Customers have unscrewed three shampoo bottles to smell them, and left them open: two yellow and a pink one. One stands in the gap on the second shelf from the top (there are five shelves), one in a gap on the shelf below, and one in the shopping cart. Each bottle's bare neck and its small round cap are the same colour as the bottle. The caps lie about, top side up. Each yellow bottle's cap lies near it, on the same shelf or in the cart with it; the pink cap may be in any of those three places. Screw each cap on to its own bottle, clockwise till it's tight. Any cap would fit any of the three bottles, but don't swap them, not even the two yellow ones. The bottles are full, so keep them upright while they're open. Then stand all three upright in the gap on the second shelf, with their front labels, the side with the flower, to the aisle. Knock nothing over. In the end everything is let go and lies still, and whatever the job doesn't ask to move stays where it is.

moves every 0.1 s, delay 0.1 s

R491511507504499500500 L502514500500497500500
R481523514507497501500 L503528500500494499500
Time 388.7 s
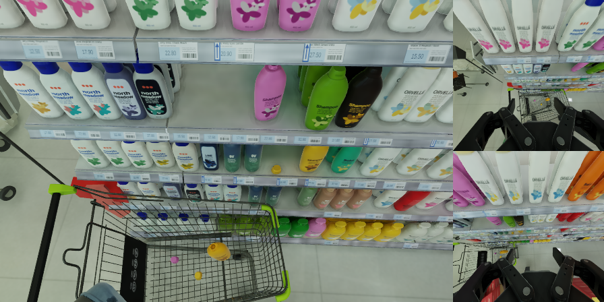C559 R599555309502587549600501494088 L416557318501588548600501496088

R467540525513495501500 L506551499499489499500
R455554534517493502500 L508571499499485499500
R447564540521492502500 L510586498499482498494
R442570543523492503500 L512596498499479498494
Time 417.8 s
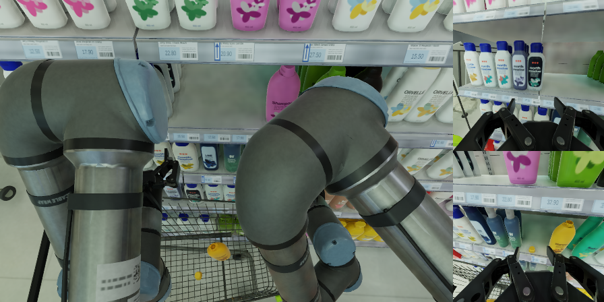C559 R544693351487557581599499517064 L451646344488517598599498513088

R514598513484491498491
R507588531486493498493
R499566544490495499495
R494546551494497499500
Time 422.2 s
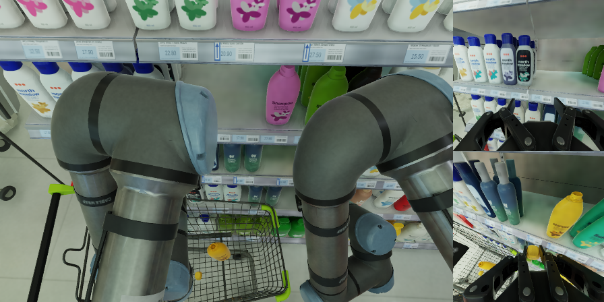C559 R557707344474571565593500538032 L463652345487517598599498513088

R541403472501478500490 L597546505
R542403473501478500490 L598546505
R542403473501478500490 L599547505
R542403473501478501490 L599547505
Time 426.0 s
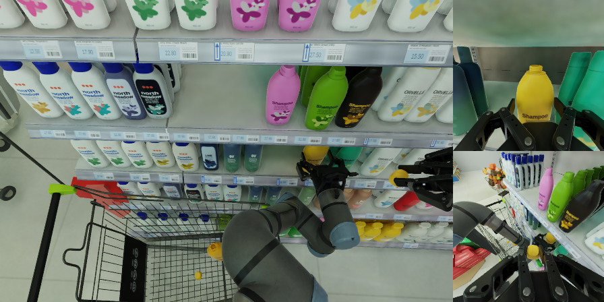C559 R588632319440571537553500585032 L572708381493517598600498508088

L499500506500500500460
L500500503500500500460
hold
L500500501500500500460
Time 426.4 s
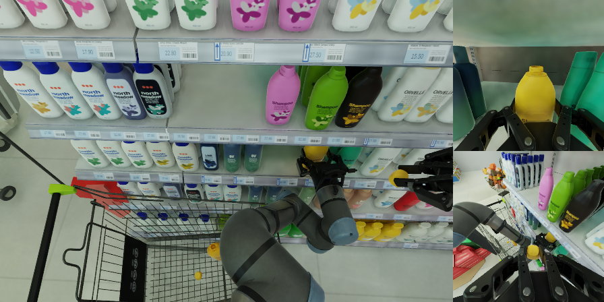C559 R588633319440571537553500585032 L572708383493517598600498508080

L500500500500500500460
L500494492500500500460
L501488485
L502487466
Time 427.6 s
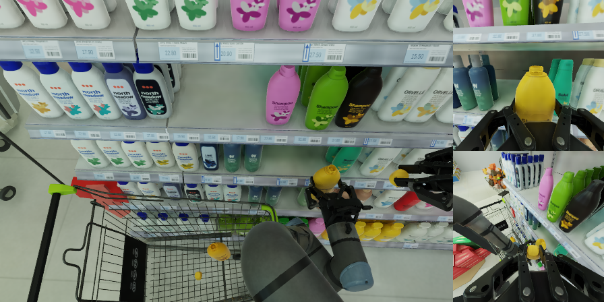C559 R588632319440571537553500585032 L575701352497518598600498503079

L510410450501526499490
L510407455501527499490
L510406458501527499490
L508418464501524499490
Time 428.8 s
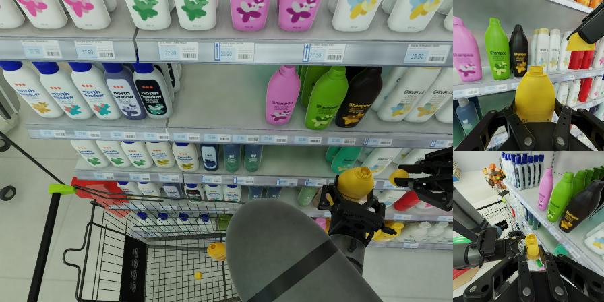C559 R588632319440571537553500585032 L579663331537518591593498463079

L500497500
hold
hold
hold
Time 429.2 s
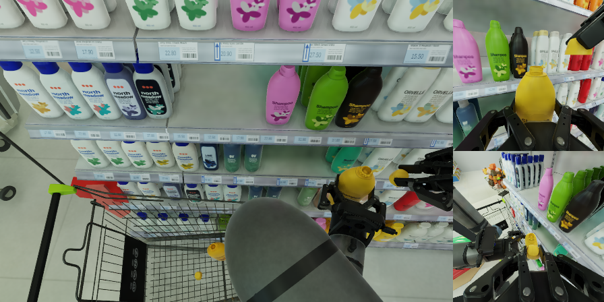C559 R588632319440571537553500585032 L579661331537517591593498463079

hold
R491503505
R483505511
R475508517
R470509520
R468510521
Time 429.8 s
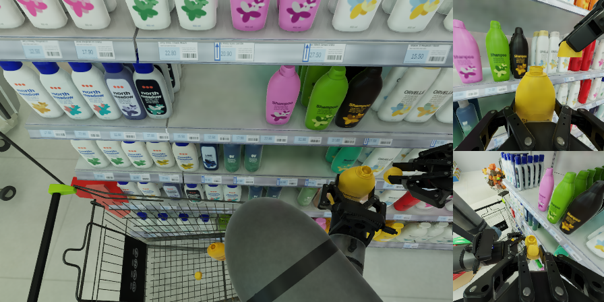C559 R585633320440571537553500585032 L579661331537517591593498463079

R468510521
R476507516
R483505511
R491503506
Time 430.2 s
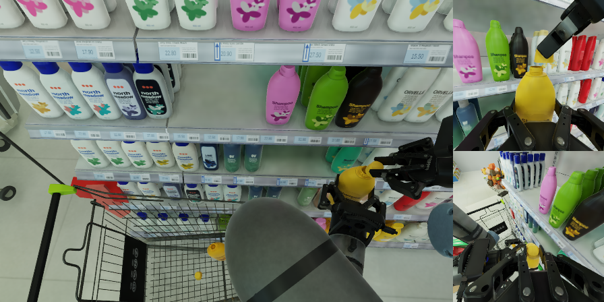C559 R577635326440571537553500585032 L579661331537517591593498463079

R495501504
R498500502
R499500502
hold
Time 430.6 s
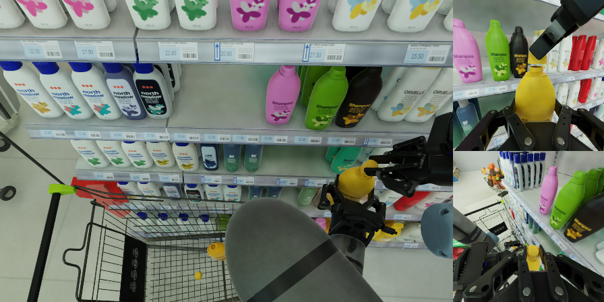C559 R576636326440571537553500585032 L579662331537517591593498463079

R500501501
R500502500
R500503500
R500504500
R500503499
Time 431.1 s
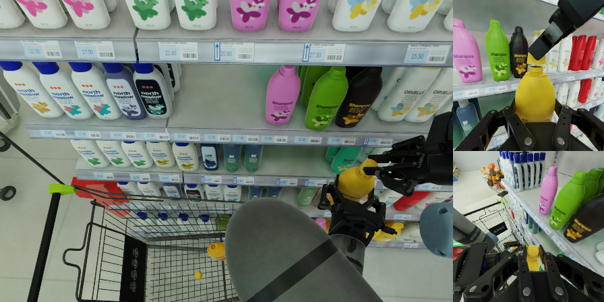C559 R575636327440571537553500585032 L579662331537517591593498463079

R500503499
R500504499
R500504498
R501504498
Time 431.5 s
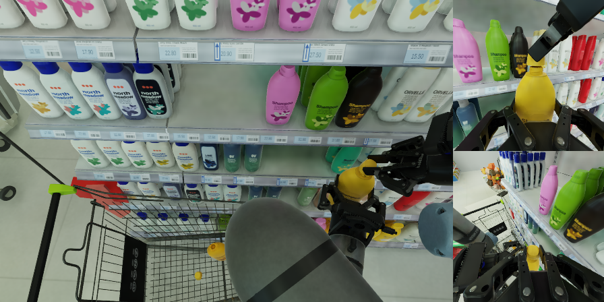C559 R575637327440571538553500585032 L579662331537517591593498463079

R501504498
R501504498
R501505498
R501504498
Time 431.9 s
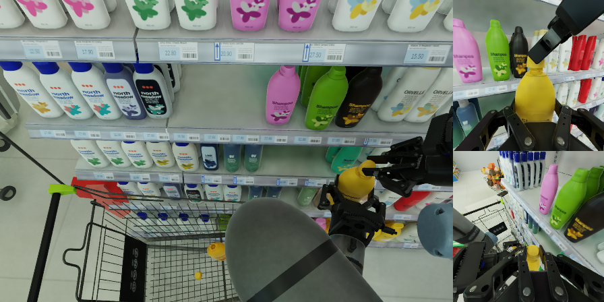C559 R575638327440571537553500585032 L579662331537517591593498463079

R500504498499500500490
R500504498
R500504498
R501503498
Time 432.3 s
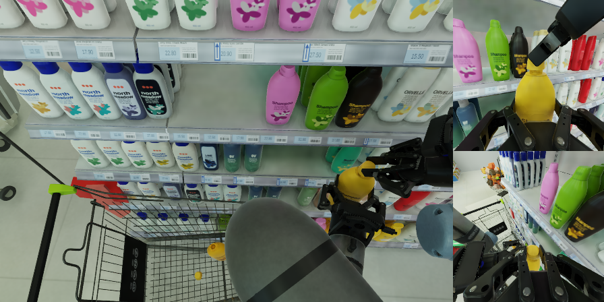C559 R575638327440571537553500585032 L579662331537517591593498463079

R501503498
R500502498
R500501498
R500501498
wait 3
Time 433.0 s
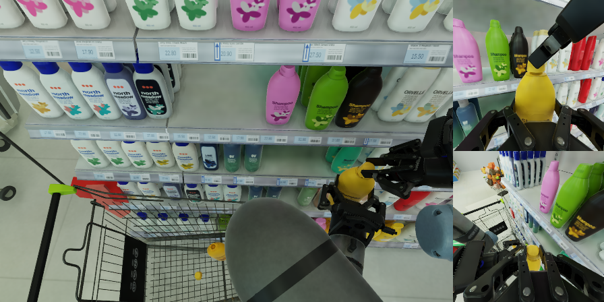C559 R575639327440571537553500585032 L579662331537517591593498463079

hold
hold
R500500501500500500520
R500500501500500500520
R500499501500500500520
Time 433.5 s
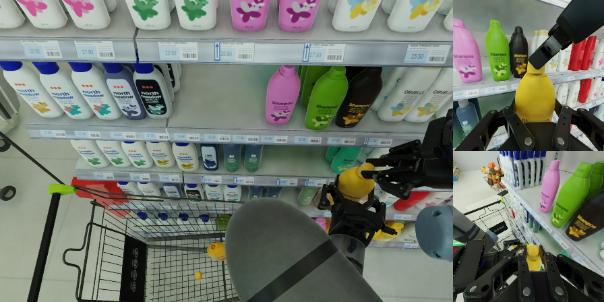C559 R575639326440571537553501585032 L579662331537517591593498463079

R501499501500500500520
R501500500499486489519
R501500500499472477505
R502501499499459466500
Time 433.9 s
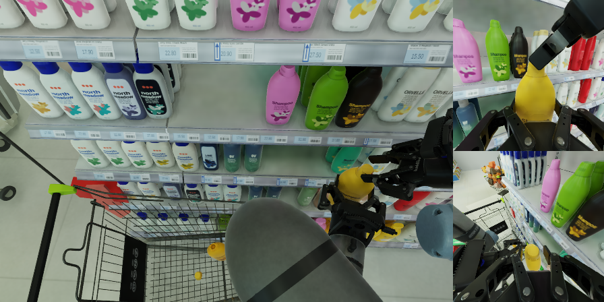C559 R576639326441573535550500586051 L579662331537517591593498463079

R501501498499449459500
R502501497498444455500
R503500496498442453500
R504499497498441452500
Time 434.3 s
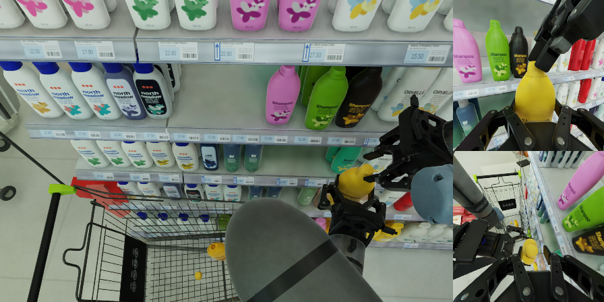C559 R576640327454587517519491598051 L579662331537517591593498463079

R504498498498440451500
R503498499498454463500
R502497500499468475500
R501497501499482486500
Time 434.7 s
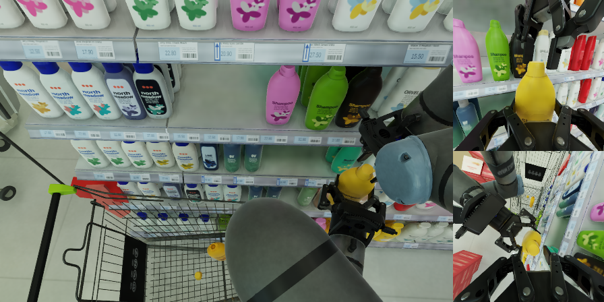C559 R577641326491600500464496593051 L579662331537517591593498463079

R500498501500491493500
R500499501500496497500
hold
hold
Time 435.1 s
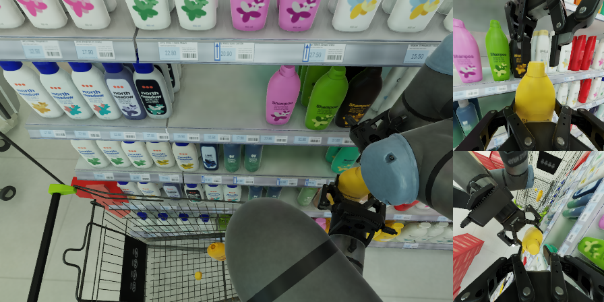C559 R577640326500600499454500589051 L579662331537517591593498463079

hold
hold
hold
R500501500500501500486
